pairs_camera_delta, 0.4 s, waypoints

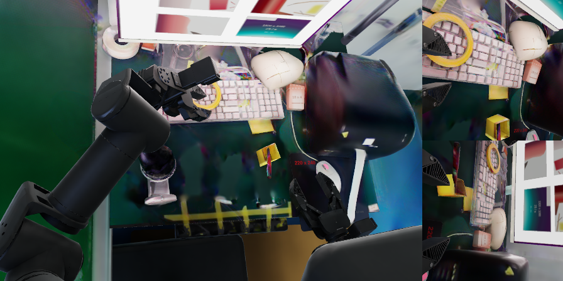R 256 98 882, -32 -81 49, 93 -19 30, 74. L -20 -91 848, 44 5 90, 29 94 -20, 41. Camera 872, 24 -27 -93

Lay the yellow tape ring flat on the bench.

R: position x=-2 y=+3 z=+3 rotation rx=+0.4 ry=-0.1 rz=+0.1 grip=-1 | L: position x=+9 y=-2 z=+6 rotation rx=-0.5 ry=-0.1 rz=+1.5 grip=-1
